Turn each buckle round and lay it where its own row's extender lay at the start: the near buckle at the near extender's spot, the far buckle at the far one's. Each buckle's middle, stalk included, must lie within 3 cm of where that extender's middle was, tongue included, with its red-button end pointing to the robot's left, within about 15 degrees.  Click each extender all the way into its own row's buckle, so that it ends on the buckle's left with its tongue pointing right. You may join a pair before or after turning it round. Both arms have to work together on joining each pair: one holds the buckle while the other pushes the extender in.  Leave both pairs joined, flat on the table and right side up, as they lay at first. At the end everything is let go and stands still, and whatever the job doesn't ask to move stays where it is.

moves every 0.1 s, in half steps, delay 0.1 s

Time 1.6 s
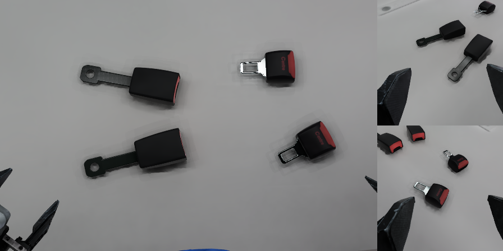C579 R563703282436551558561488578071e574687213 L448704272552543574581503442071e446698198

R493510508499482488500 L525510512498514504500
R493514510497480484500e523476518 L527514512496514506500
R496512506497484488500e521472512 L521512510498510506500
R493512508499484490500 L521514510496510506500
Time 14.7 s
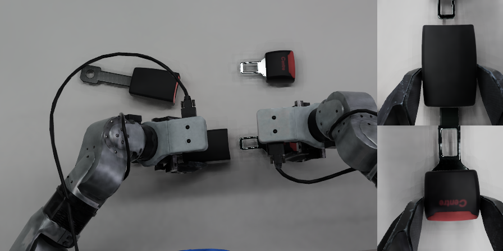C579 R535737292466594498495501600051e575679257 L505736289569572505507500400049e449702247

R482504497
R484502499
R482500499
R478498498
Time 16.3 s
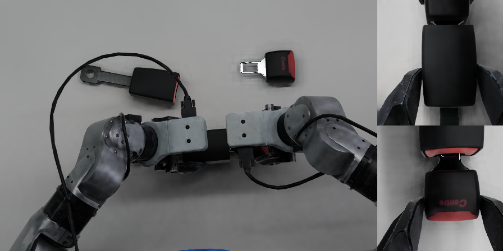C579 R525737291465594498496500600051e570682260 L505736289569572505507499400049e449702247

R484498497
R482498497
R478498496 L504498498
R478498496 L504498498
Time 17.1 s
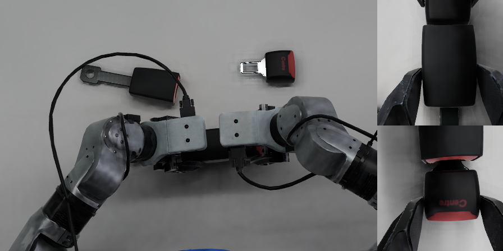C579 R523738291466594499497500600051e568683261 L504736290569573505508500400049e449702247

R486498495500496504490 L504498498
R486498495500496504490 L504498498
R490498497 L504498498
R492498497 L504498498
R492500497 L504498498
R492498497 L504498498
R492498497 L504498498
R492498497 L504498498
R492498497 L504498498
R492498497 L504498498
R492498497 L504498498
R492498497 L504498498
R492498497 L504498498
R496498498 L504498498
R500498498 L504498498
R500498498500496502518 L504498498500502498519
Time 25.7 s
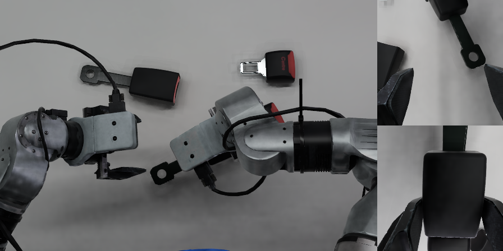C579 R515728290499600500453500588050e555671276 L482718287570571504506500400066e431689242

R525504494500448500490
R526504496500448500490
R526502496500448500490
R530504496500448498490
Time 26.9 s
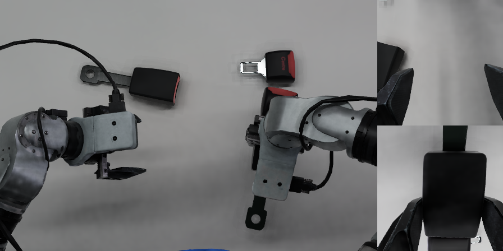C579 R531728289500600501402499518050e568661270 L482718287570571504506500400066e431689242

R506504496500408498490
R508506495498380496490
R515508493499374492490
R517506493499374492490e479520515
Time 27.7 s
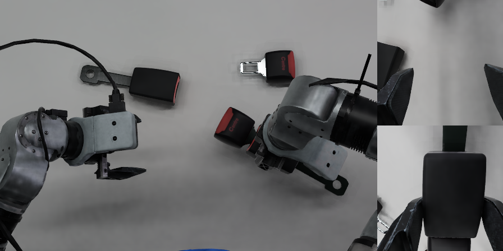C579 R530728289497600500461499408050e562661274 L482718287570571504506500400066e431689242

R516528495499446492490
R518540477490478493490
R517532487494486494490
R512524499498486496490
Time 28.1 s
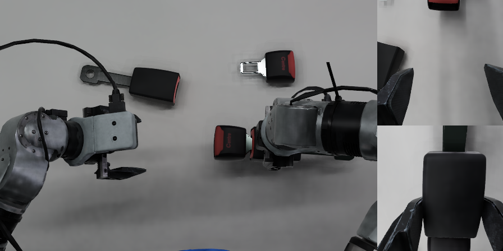C579 R530730289499600501496501400050e558652276 L482718287570571504506500400066e431689242

R512524501498484496490
R514518501498492496490
R516518499498494496490
R516518501500494496490
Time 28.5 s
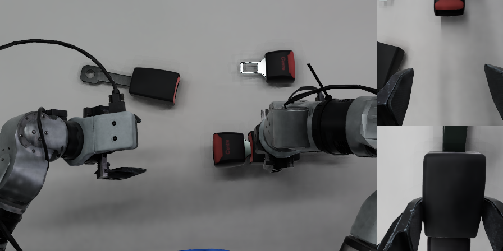C579 R530732288499600500505500400050e554650278 L482718287570571504506500400066e431689242

R514518503500492496490
R514516505500494494490
R516514505500496494490
R514514505
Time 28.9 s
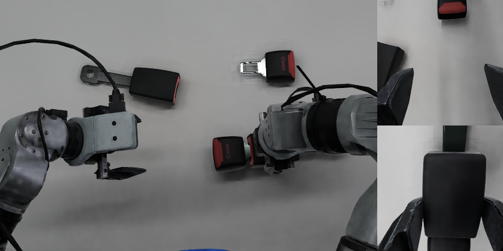C579 R530734288499600500510500401050e552650278 L482718287570571504506500400066e431689242

R514514505e480494505
R514516505e477494506
R518516501
R518516501500506496490
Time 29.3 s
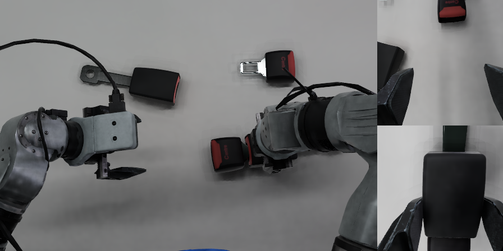C579 R529736288499600501513501401050e549649279 L482718287570571504506500400066e431689242

R518516503500504496490
R516518501
R516518501
R518512501500504496490e488502503
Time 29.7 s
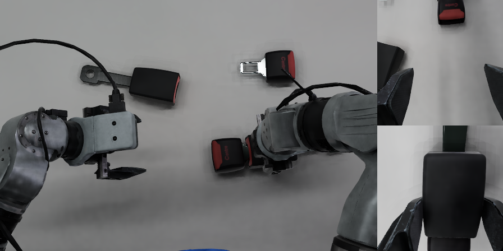C579 R529738288499600501512501401050e548650280 L482718287570571504506500400066e431689242

R518508501e490498501
R518506503500504494490
R516506503500504496490
R518504503500504494490
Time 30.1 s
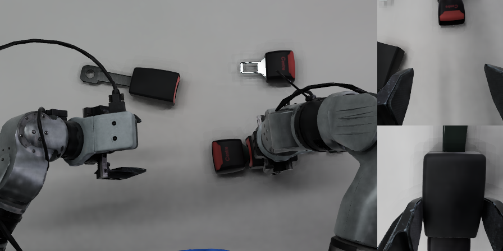C579 R530739288499600501513501401050e546650280 L482718287570571504506500400066e431689242

R518504503500504496490
R516504503500504496490
R510504501
R506502498
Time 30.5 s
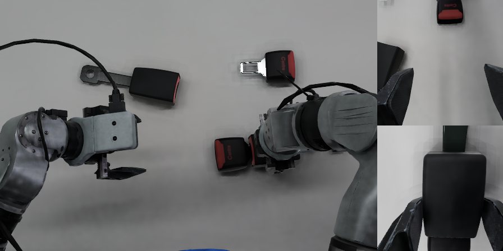C579 R531739289500600501512501401050e546650280 L482718287570571504506500400066e431689242

R504502496
R504502498
R504502496
R502502496
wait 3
R502502498498500498516
R502502498498500498516
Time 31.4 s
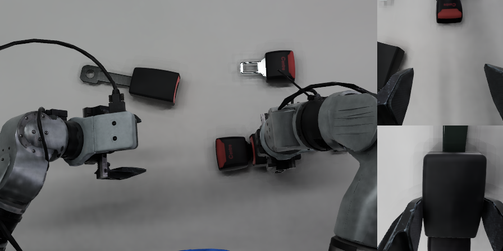C579 R531739289500600502511502401052e547650280 L482718287570571504506500400066e431689242

R498500500500500500511
R494496506
R494496504
R494496504
R494484504502498502507 L499502508502500502507
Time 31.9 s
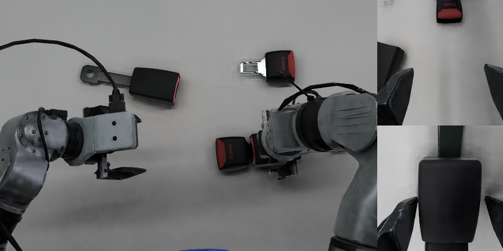C579 R532740289502600501511501401065e547650280 L482718287570571504506500400066e431689243

R496474502500498502507 L501504516504502506507
R498468500 L501506520505504508500
R500470496 L501510518505506508500
R502468496 L501510518503506508500
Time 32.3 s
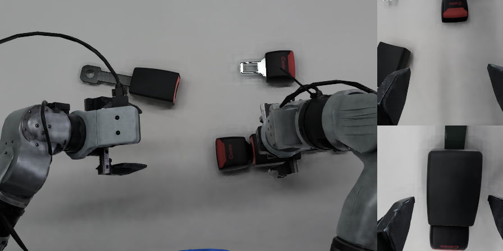C579 R531735290500600502512502401071e547647279 L483718290568573505505502400073e432688245

R504468496 L503508520503506508500
R506472504500502500500 L500508522505504508500
R507478513502502502500 L500510522505504508500
R507482519 L501508520505504508500
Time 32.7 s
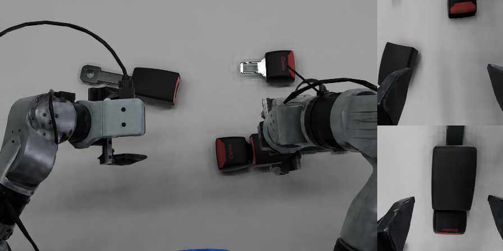C579 R531729290499600502511502401071e548642277 L483719294565576505502506400073e434688248

R506490525504502504500 L501508520505506508500
R506494534506500504500 L501508518505506508500
R507498539506500504500 L503508520505506508500
R507500537504500504500 L503506520505506508500e505486518
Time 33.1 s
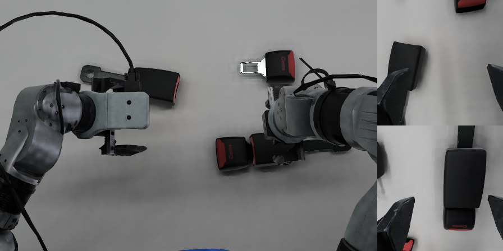C579 R532727294497600503509504400071e550641277 L483721297561579506498509400073e435687251

R509500537504502504500 L502506522505506508500e507486521
R509500539504502504500 L501508520505504508500
R509500539506500504500 L503508520506504506500
R507498541506500504500 L502506522507506509500
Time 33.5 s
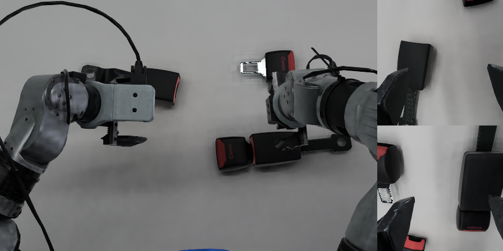C579 R533727300494600505507505400071e551643277 L483722301557582507495512401073e437685255

R507500539506500504500 L502506524507506509500
R507500539504500504500 L500506522505504508500
R509500537504500502500 L500506522505504508500
R509498539506500502500 L500504522505506508500
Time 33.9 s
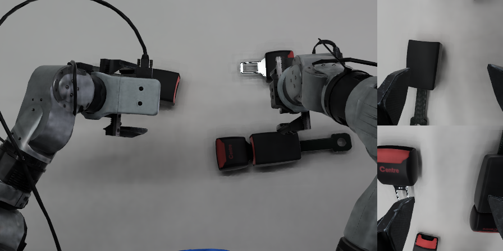C579 R533728306490599507507507400071e551644277 L483723304553584508491515402073e439685257

R508498527 L501502514504504506500
R508498527504500502500 L501502514504504506500
R508498529504500502500 L503502516506504506500
R508498533 L503502520506504506500
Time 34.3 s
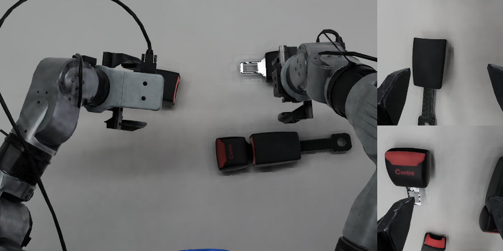C579 R534727310488599508506509401071e550646278 L483723307550586509488517402073e440684259

R508498531506500502500 L501502516506504506500
R506498528 L501502516506504504500
R506496526504502502500 L503500516506504504500
R506496526 L505500516506504504500
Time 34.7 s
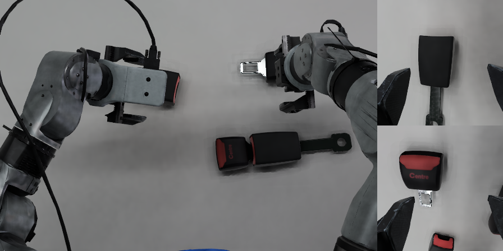C579 R535728314486599509505510401071e550648279 L483724309548587510486519403073e442684261

R502496524504500502500 L503500514504504504500
R502496522 L501500512504502504500
R502496522506500502500 L503500512504502504500
R503496518 L503498510
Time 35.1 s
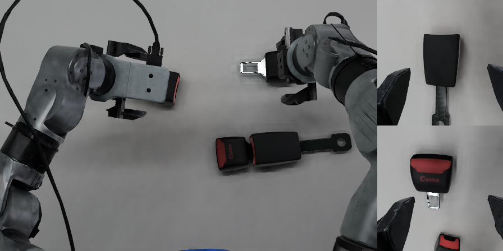C579 R535728317485598510504511401071e550650279 L483725311546588511484520403073e443683262

R503496516 L503498510504502502500
R503496516 L503498510
R503496518504500500500 L503498510504504502500e503488508
R503496518 L503498510504504504500e503486508
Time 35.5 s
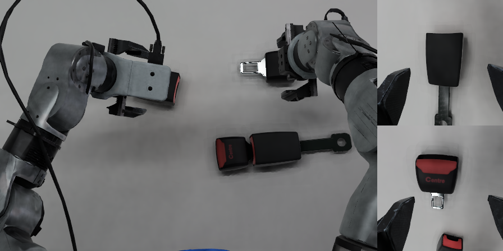C579 R535728318484598511504511401071e550651279 L483725312544589511483521404073e444683263

R503496518504500502500 L503498508
R503496518 L503500508502502502500
R505494518 L505498508
R503494518504502500500 L505496508504502500500
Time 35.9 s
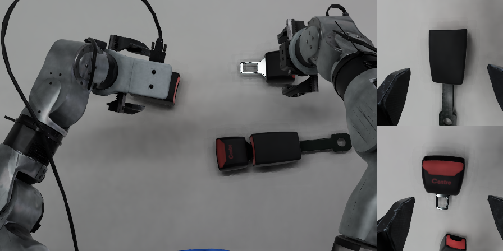C579 R536728320483598511504512401071e550653279 L483726314542590512481521404073e445681264

R503496518 L505496510504502502500
R503496516504502502500 L505496510
R503494514 L503496508
R503494512 L502496506
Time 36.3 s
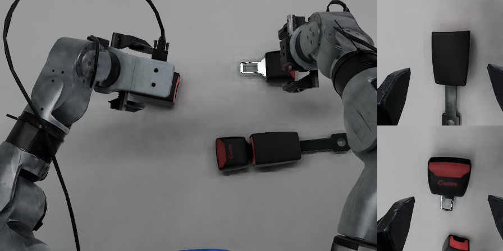C579 R536728322483598512504513401071e549654280 L484726314542590512480522404073e446681265

R505494510 L504496504
R503496508 L504496504
R502496506 L504496504
R502496506 L502496504
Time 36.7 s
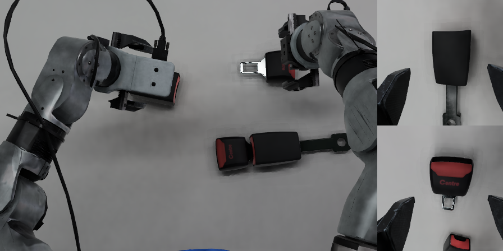C579 R536728322482598512504513401071e550654280 L484726315542590512480522405073e446681265

R502496506 L502498502
R502496506
R502498504
hold
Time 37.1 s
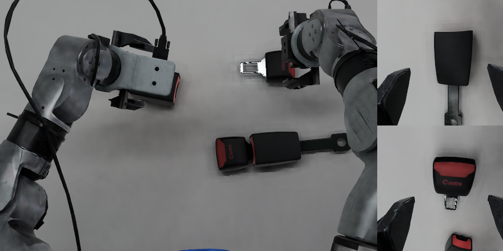C579 R536727323482598513503514401071e550654280 L484725315542590513480523405073e446681265

hold
R502510500 L500512500
R502522500 L500524500
R502528500 L498532500
R498526502 L496536498
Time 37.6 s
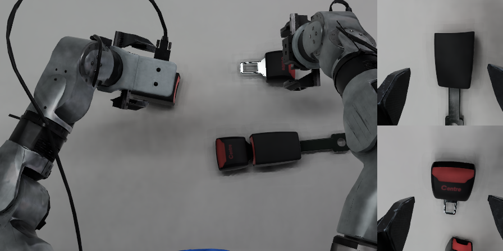C579 R537730323483598513503513401071e549656280 L484727315542590513480523405073e447682265

R498524502 L496534498
R498522504502500500500 L496530498
R500520502 L496528498
R500518502 L496526498
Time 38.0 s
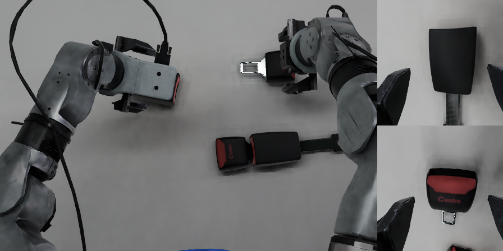C579 R537734323482598513503514401071e549660280 L484732315542590513480524405073e448683265

R500512502 L496522496
R498512502 L498520496
R498514500 L498520496
R498514500 L498518496
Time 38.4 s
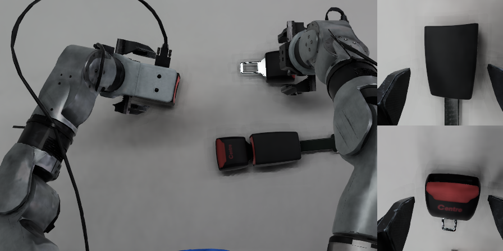C579 R537737323482598514502514401071e548663280 L484735316542590514480524405073e449684265

R500506500500500498462 L496514496498500500461
R500502500498500498462 L496510496498500500461
R500502498498500500477 L498506496498500500475
R500500500500500500483 L498506496498500502483
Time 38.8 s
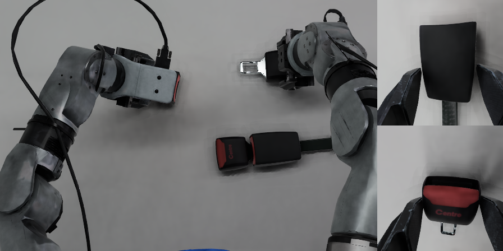C579 R537738323483598514502514401052e548664280 L484736316542590513479524405051e450685265

R500502498500500500483 L498506496498500502483
R500502498500500500483 L498506496498500502483
R500490498 L498494496
R500478498 L498482496
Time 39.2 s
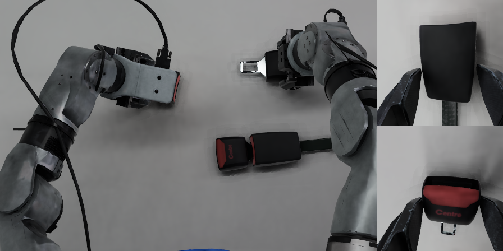C579 R536738323482598514502514401052e548664280 L484736315542590513480524405051e450685265

R502470500 L498470496
R504472502 L502464502
R502484500 L506470504
R502494500 L507478509504500494490
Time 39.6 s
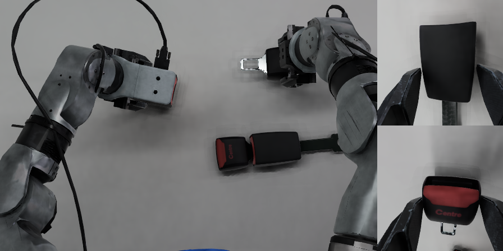C579 R536734323482597513502514401052e549660280 L483734314540591511479521404051e448684265

R502496502 L503484508
R504496504 L503484508
R504496502 L501486508
R504496504 L503486508
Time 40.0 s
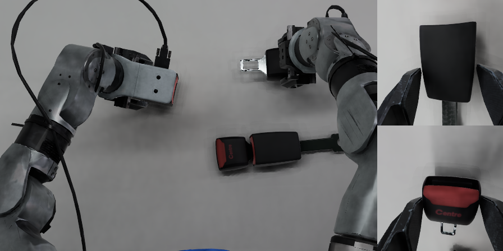C579 R536733323482598513502513401052e549659280 L484733314540591511479521405051e448684265

R502496502 L502488506
L502492504
L502496502
hold
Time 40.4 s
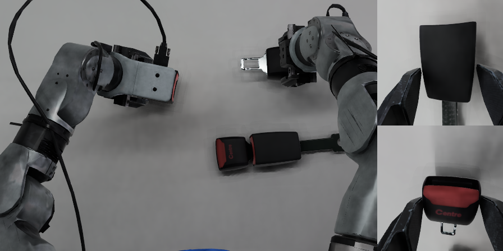C579 R536733323482598513502514401052e549659280 L484732315542590512479523405051e448683265

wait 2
R498504494 L512502497500494500490
R497506488500498500490 L523504494500490500490
R495508484500496500490 L531506490500486500490
R493508481 L531508488500484502490
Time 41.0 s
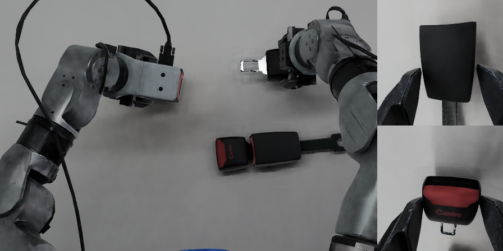C579 R536733322482597514502514401052e549658280 L486731315542590515483523404051e448684265

R493508483500496500490 L525508490500486502490
R493508483 L523510490500488502490
R493508483500496500490 L521512489500488502490
R495506484 L521512487500488502490
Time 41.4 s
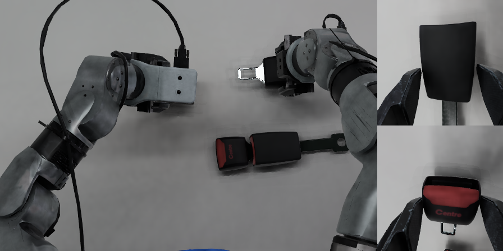C579 R535734319482597514504515401052e550657280 L492732313541589518492523403051e449686264

R495506484500496502490 L521510489500490504490
R495506484 L519510489500490504490
R495506486 L515510491500492502490
R493506487 L511508493500494502490
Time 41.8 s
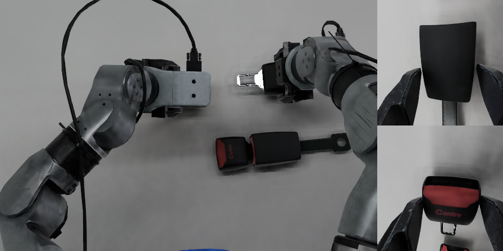C579 R535735317481597514505515401052e550656280 L496733312540590520498523403051e451688264

R495506490 L511510493500494502490
R497504490 L511510493
R497504492500498500490 L511510493500496502490
R497504492 L511510493
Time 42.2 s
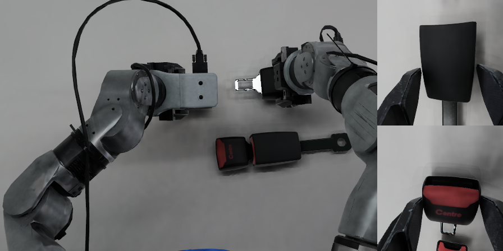C579 R534736315481597514506515401052e550655280 L498733311539589522502523403051e452689264

R497504492 L511510493500498504490
R495504490 L509510493502498504490
R495504492 L507508492
R497504492498498500490 L508508495502498502490
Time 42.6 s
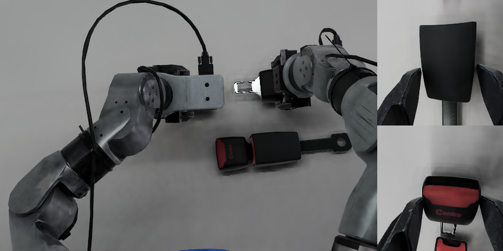C579 R534736315481597514506516401052e550655280 L500734311538590523504523403051e454689264

R497504492 L509508493
R495504492 L509510493500496502490
R493506489 L509510493
R495506490500498502490 L508510495
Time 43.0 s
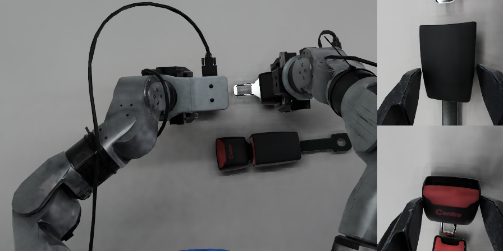C579 R534736314481597514507515401052e550654279 L501734310538590524506523403051e455690264

R495504490 L511508493500498502490
R495504492 L509508493
R494502494 L504508494
R496502496 L502508496
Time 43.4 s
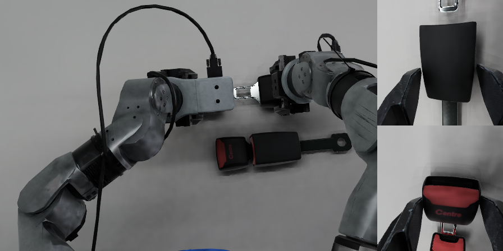C579 R533737313481597514507516402052e550654279 L503734310538590524508523403051e456691264

R496502494 L500508496
R496502496 L500508496
R496502496 L500508496
L500508496
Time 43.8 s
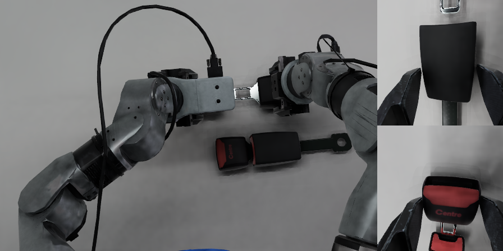C579 R533737312481597514507516401052e550654279 L503734310537590524508523403051e456691264

R498502498 L500504496
hold
hold
hold
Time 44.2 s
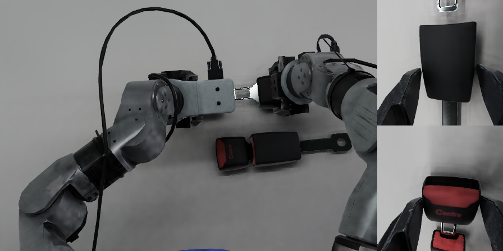C579 R533737312480597514507516402052e550654279 L503735309537590524507523403051e456691264

hold
R492502495
R484502493498498502490
R476502494
R472498498
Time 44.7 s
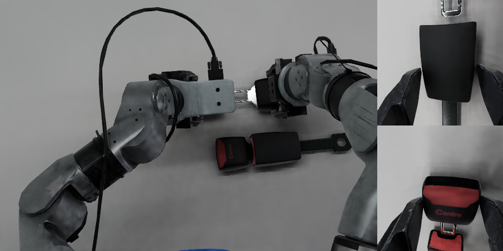C579 R532738311480597513509515401052e550654280 L503735309537590524507523403051e456691264

R474498500
R476496500
R476496502
R478496500
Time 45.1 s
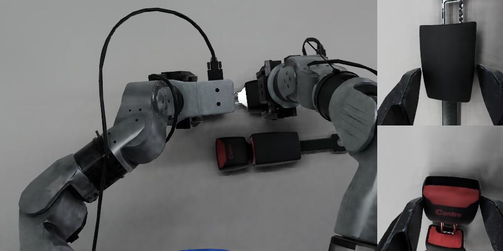C579 R528738311480597512510514401052e548655280 L503735309536590524507523403051e456691264

R482496503
R482496503
R482496501
R486496501
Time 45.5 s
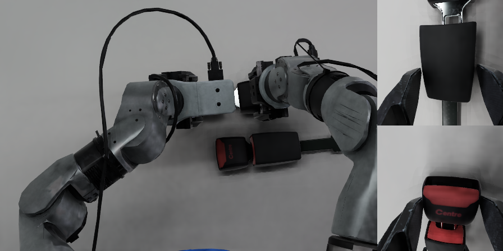C579 R525738311480597512510514401052e546655281 L503735309536590524507523403051e456691264

R488496501
R486496503
R484496501
R482496501
